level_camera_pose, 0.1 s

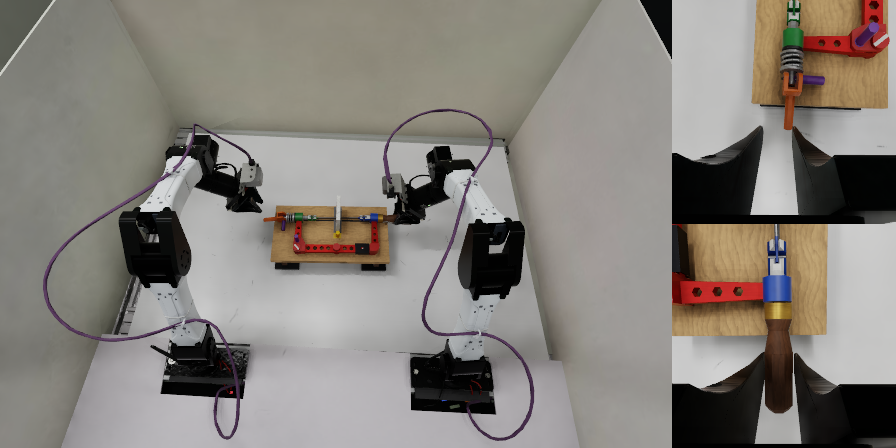R 169 885 493, -71 70 1, 3 1 100, 26. L -208 846 511, 81 59 1, 2 0 -100, 27. Camera 984, 0 88 47, 100 0 0
R542721373429570501503501600026 L448712378581559501502500400027

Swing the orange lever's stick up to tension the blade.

R542721373429570501502501600014 L449717374584554499498500400027
